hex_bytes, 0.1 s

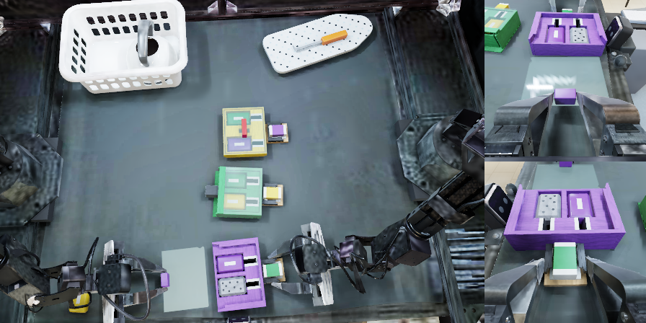R 67 814 66, -84 54 -8, -9 1 100, 46. L -158 799 45, 82 56 8, 11 -2 -99, 26. Camera 831, 0 94 34, 100 0 0

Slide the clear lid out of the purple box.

800800800800800800FFF7FD7FA803800800800FFF
